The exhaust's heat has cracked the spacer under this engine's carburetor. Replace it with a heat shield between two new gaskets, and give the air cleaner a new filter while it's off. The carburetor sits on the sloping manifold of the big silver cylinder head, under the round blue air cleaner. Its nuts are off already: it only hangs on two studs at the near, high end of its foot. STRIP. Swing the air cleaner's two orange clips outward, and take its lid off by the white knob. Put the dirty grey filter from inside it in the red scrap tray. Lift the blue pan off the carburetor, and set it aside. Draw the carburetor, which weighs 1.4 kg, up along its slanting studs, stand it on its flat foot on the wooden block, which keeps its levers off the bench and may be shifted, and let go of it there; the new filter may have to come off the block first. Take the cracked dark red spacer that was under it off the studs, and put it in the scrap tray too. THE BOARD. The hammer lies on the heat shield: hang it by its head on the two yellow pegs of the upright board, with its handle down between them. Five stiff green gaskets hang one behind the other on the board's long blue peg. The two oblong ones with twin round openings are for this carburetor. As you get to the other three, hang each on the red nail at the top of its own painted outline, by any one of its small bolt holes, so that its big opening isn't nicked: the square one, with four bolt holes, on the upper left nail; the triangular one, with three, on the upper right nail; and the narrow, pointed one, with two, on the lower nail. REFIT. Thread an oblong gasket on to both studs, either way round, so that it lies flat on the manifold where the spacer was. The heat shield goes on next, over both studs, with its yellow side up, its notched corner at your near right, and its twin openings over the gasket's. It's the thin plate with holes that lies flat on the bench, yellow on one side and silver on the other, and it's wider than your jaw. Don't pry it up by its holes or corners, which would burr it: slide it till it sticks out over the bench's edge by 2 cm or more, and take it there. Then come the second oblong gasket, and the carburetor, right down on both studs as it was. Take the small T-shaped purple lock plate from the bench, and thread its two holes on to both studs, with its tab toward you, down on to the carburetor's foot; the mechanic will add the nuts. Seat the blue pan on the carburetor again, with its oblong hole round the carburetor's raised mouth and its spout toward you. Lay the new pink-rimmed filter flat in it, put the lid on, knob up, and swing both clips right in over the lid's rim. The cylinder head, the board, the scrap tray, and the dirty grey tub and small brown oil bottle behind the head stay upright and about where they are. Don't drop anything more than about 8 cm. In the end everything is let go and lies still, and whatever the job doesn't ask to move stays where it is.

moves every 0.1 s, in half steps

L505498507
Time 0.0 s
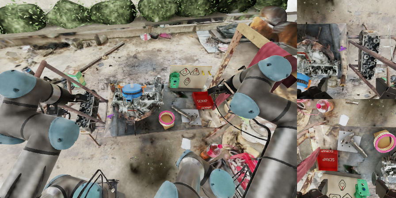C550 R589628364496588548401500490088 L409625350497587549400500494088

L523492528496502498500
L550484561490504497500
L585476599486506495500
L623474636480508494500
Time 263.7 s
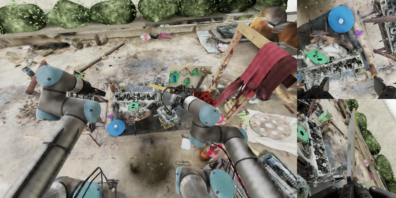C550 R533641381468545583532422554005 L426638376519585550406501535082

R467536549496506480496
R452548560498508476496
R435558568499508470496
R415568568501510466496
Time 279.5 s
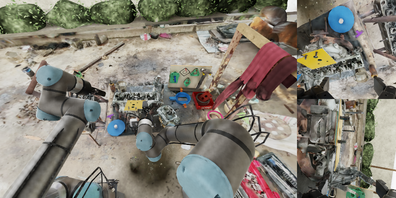C550 R497673378503538593488408538088 L426638376519585550406501535082

R610500565482484438500
R624500566480482434500
R631500563478480432500
R633502557478478432500
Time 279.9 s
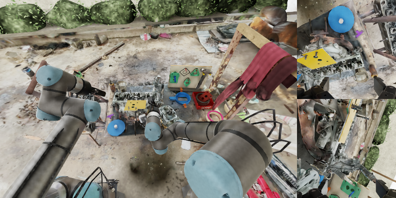C550 R509673385507543590465416542088 L426638376519585550406501535082

R630502549478478436500
R623504540480478440500
R610504531481480448500
R590504523484482456500
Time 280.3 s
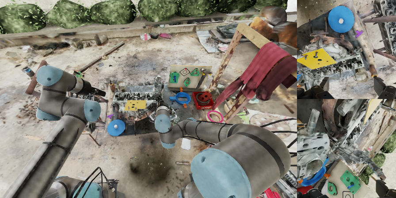C550 R525673392511548587439434544088 L426638376519585550406501535082

R567502514487488469500
R543502508492492479500
R526502504495496487500
R514502503497498494500
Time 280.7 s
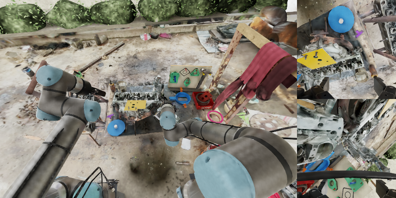C550 R532673393513550585431443544088 L426638376519585550406501535082

R506502501
hold
hold
R504502502
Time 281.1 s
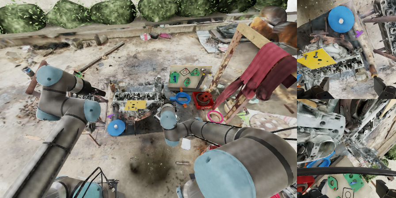C550 R532673393513551585430444544088 L426638376519585550406501535082

R511502509496496496500
R524502520495494491500
R543504532489488485500
R562504544486484479500
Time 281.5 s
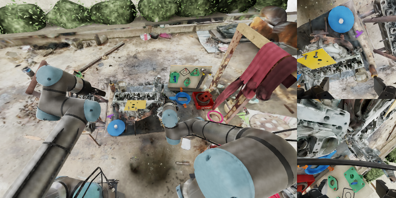C550 R535674395513553584427448544088 L426638376519585550406501535082

R579502554482480474500
R599500560481476470500
R614498563479472466500
R629494563479468466500
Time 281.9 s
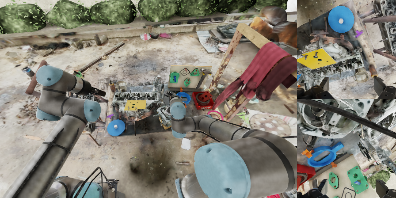C550 R546674402512558581417461540088 L426638376519585550406501535082

R641490560479466464500
R651486555481462466500
R658480547483462466500
R661476540487460467500
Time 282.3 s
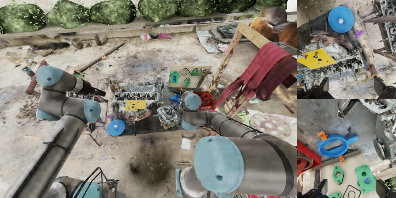C550 R561674408509563577408475531088 L426638376519585550406501535082

R660470530489460469500
R657466521493462471500
R649462512497464474500
R638462507498466476500
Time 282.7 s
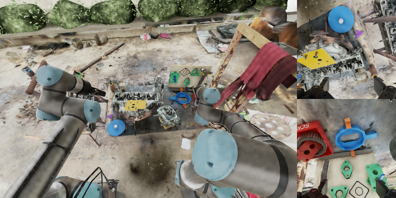C550 R583670411504566575402490515088 L426638376519585550406501535082

R624462502502470478500
R607464498502474480500
R585468496504480484500
R563476496503486488500
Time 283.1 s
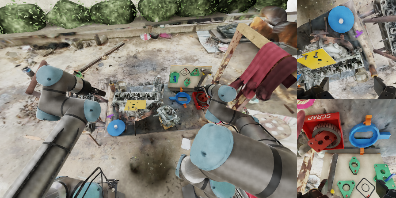C550 R596666411501565576400498504088 L426638376519585550406501535082

R540484498503492492500
R522490498502496496500
R512494501
R506496501
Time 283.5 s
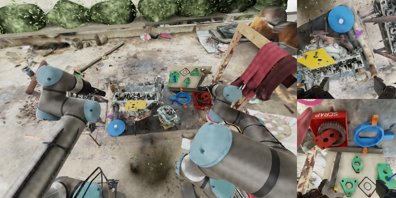C550 R600665411501564577400500501088 L426638376519585550406501535082

R502496502
hold
hold
hold
hold
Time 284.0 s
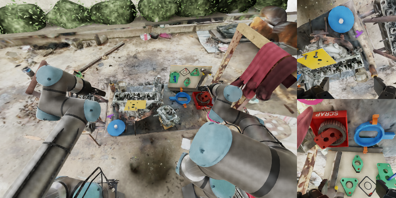C550 R600664411501564577400500501088 L426638376519585550406501535082

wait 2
L503498510502500502500
L516494540504498502500
L538488586510496505500
L569480639513494507500
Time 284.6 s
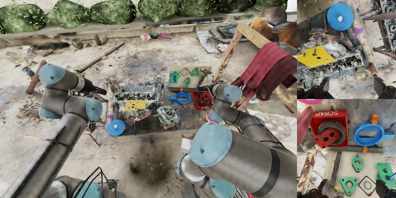C550 R600664411501564577400500501088 L428638380518584551406499534082

L606478693519492510500
L650480739527490511500
L628486695521492508500
L668494717527490507500
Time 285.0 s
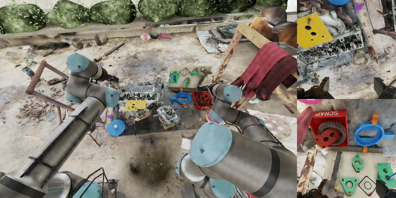C550 R600664411501564577400500501088 L442635405512580559405492530082

L629498657520492504500
L679506682526490501500
L732520699532486499500
L699520662526488499500
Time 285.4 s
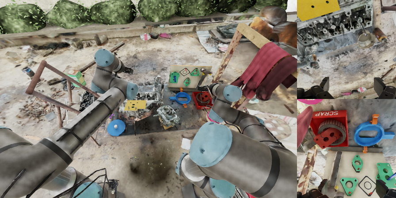C550 R600664411501564577400500501088 L462636427509573567404488525082

L751536671533486495500
L691530619525490494500
L739548622529490491500
L685540586523492492500
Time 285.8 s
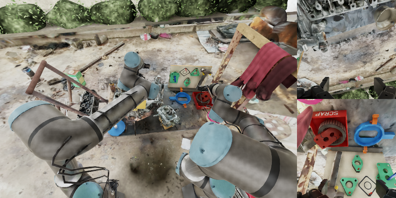C550 R600664411501564577400500501088 L488640444507565576403488519082

L733558587527490489500
L768576574532488485500
L724566556525490486500
L743580540528490483500
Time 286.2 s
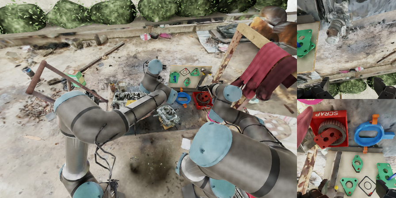C550 R600664411501564577400500501088 L516647454506555583401491514082

L741588519528490481500
L688572508522494484500
L683576496520494484500
L656570489517494486500
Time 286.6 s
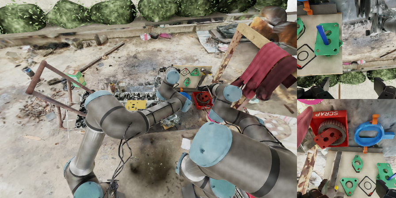C550 R600664411501564577400500501088 L541656456507546588401496510082

L626558486513496489500
L588542488511496491500
L555526491507498495500
L529514495
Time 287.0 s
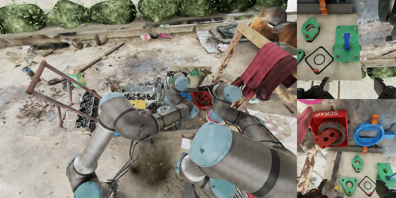C550 R600664411501564577400500501088 L553662454507542591400500508082

L514508497
L508504499
L504502498
hold
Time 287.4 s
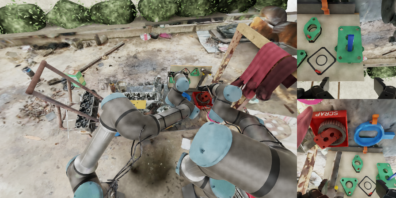C550 R600664411501564577400500501088 L554662454507541591400500508082

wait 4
L500512500
L500522500
L500534500498500500505
L500544500498500500505
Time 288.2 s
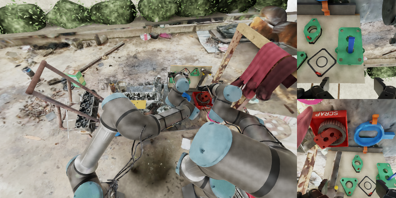C550 R600664411501564577400500501088 L554664454507541591400501508082

L500546500498500500505
L500550502498500500506
L499550506
L499548508
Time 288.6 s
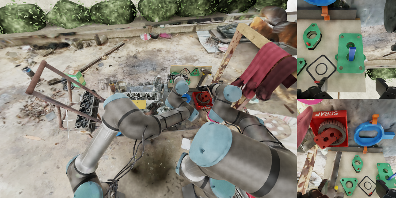C550 R600664411501564577400500501088 L555670454507542590400501508087

L500544516
L500540524
L499536530498500502500
L501532536
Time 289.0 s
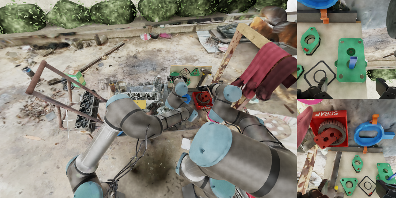C550 R600664411501564577400500501088 L555675456507542590400501508088

L500528540
L500526544
L499520536
L500520538
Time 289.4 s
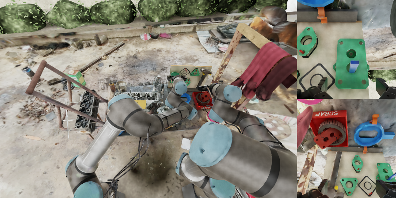C550 R600664411501564577400500501088 L555677460507543590400500508088

L500518538
L499516532
L499514528
L498512524
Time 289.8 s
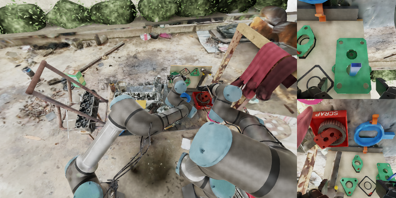C550 R600664411501564577400500501088 L556680465507543590400500508088

L498508520
L499506514
L497504510
L497504506
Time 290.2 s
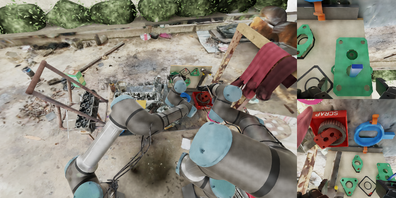C550 R600664411501564577400500501088 L556680466507543590400500508088

L498502504500500500460
L498502504500500500460
L498500502500500500460
hold
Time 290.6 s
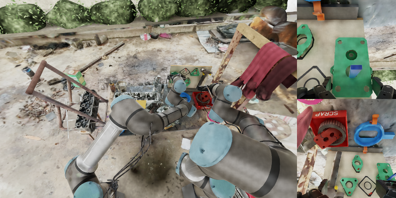C550 R600664411501564577400500501088 L556681467507543590400500508073

L500500500500500500460
L500500500500500500460
L500500500500500500460
L500500500500500500460
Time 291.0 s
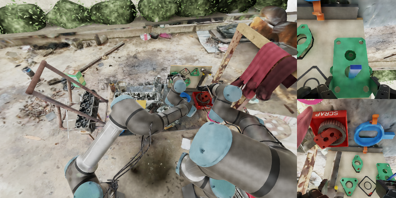C550 R600664411501564577400500501088 L555681467507543590400500508070

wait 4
L501496492
L500492484
L499492472
L500488462
L500488460
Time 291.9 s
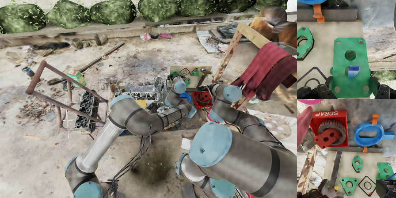C550 R600664411501564577400500501088 L555680464507543590400500508070

L498488456
L498490454
L499492452
L498494458
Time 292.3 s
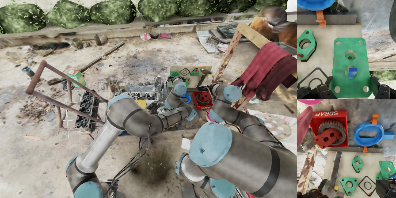C550 R600664411501564577400500501088 L555680459507543590400500508070

L498494458
L498494456
L498494456
L500494460
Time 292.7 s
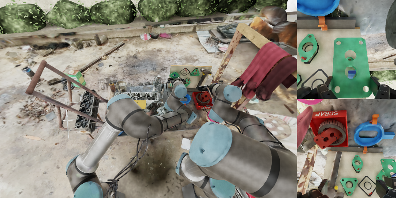C550 R600664411501564577400500501088 L554680454507543590400500508070

L500494462
L499494464
L499494466
L499494466
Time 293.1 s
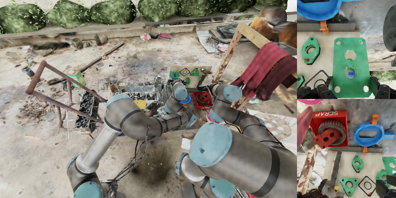C550 R600664411501564577400500501088 L554680450507543590400500508070

L499494470
L501494474
L499488472
L499482468
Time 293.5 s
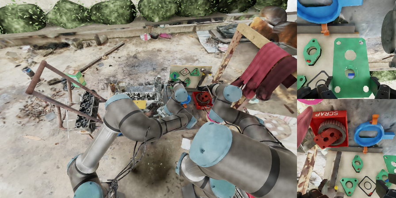C550 R600664411501564577400500501088 L554679447507543590400500508070

L499480468
L499474470
L501468474
L500474480
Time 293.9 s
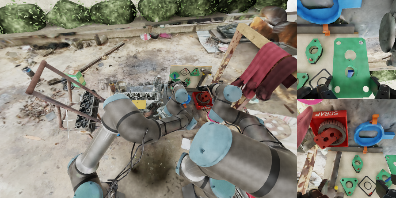C550 R600664411501564577400500501088 L553677444507543590400500508070

L501480486
L501486492
L501490494
L502492496
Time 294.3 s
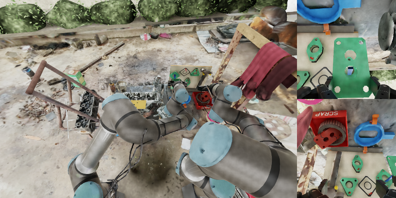C550 R600664411501564577400500501088 L553675443507543590400500508070

L502494496
L502496498
hold
hold
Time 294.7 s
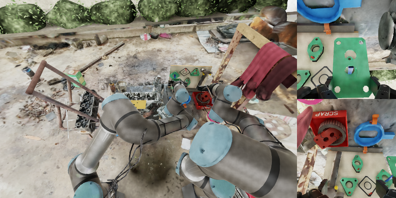C550 R600664411501564577400500501088 L554675442507543590400500508070

hold
L504502502496502500490
L509506507490504501490
L517508510482508502490
L521512514474510503490
L521514514465510505490
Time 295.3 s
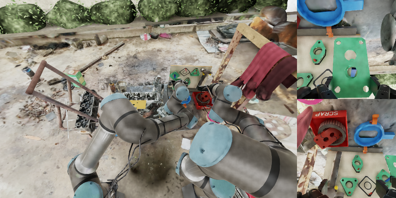C550 R600664411501564577400500501088 L556676443509549587401500511070

L521516512457512506490
L516516506451512507490
L509516495445512507490
L500514482439510504490
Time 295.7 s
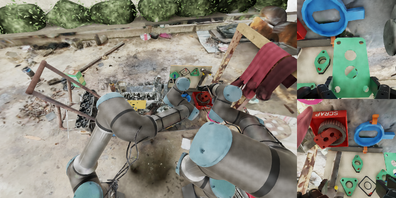C550 R600664411501564577400500501088 L558678444512565575401499516070

L489508469435508504490
L476500454431504503490
L466492440428502501490
L457482428428498501490
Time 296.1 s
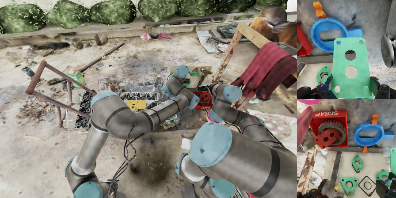C550 R600664411501564577400500501088 L557679439512583554402503518070

L450472415428496501490
L445462408430492499490
L443454404434490500490
L443450404438490498490
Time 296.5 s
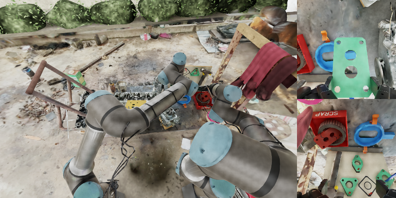C550 R600664411501564577400500501088 L551675428511595528401507515070

L446448410444488499490
L454450419452490499490
L460456434462490498490
L471466451472492499490
